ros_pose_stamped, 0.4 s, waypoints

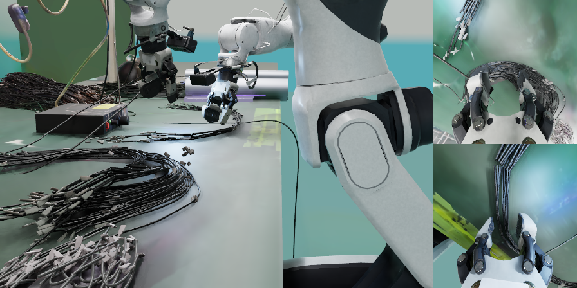R 256 -164 40, 24 27 -93, 72 -70 -2, 48. L 370 93 140, -11 -27 -96, -79 60 -8, 53. Camera 194 1339 292, 4 -98 -21, -100 -4 0
right_pose: {position: {x: 0.2563, y: -0.1641, z: 0.0397}, orientation: {x: -0.907, y: -0.380, z: -0.165, w: 0.078}}
right_gripper: {position: 0.0475}
left_pose: {position: {x: 0.3696, y: 0.0934, z: 0.1404}, orientation: {x: 0.433, y: -0.889, z: 0.099, w: 0.109}}
left_gripper: {position: 0.0529}

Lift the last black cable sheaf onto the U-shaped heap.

right_pose: {position: {x: 0.2595, y: -0.2140, z: 0.0795}, orientation: {x: -0.938, y: -0.296, z: -0.163, w: 0.076}}
right_gripper: {position: 0.0600}
left_pose: {position: {x: 0.3441, y: 0.0424, z: 0.1269}, orientation: {x: 0.411, y: -0.899, z: 0.089, w: 0.118}}
left_gripper: {position: 0.0600}
